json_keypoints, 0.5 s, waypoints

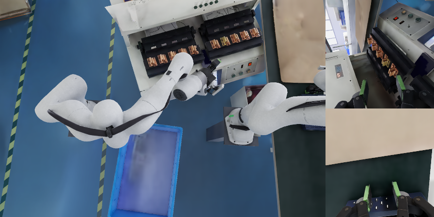R 198 -922 13, 0 1 -100, 3 -100 -1, 44. L 264 -275 201, 66 -61 -44, -33 30 -90, 57. Camera -217 3 1258, 20 0 -98, 5 -100 1
{"right": {"points": [197.3, -923.8, 133.3, 196.9, -890.0, 13.7, 198.7, -954.5, 12.9]}, "left": {"points": [184.7, -202.7, 253.9, 251.7, -264.1, 166.6, 276.7, -286.8, 235.5]}}

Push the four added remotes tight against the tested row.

{"right": {"points": [162.9, -924.6, 133.3, 162.0, -892.1, 13.5, 163.7, -955.9, 13.1]}, "left": {"points": [184.5, -203.0, 254.3, 251.8, -264.1, 167.2, 276.5, -286.9, 235.5]}}
